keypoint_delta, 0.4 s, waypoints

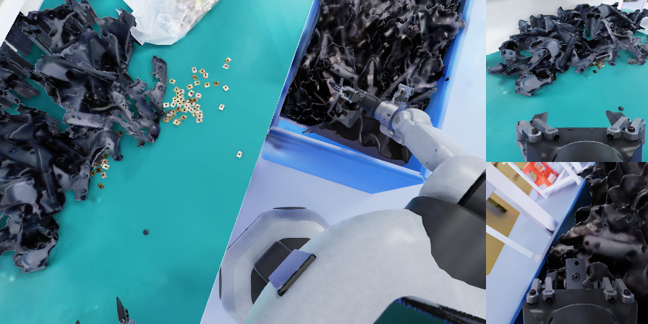R 314 1111 500, -57 50 65, 75 64 16, 52. L -298 773 -149, -40 59 70, 86 -2 51, 90. Camera 906, 0 98 21, 100 0 0

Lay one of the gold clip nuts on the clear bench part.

R494422482491495498506507502
